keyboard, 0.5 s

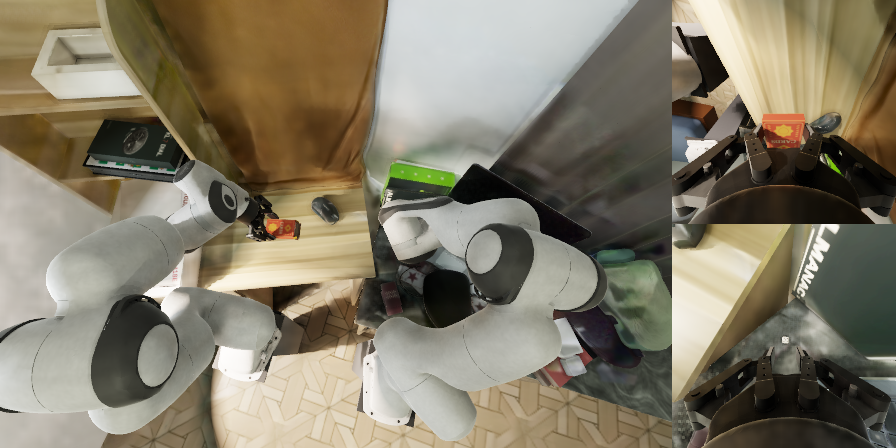R 243 1054 388, -18 94 28, 83 0 56, 35. L -194 894 362, 47 88 -7, 6 5 100, 60. Camera 1055, 1 92 39, 100 -1 0

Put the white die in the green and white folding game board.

L> d22 f87 w17 i3 e2 x28
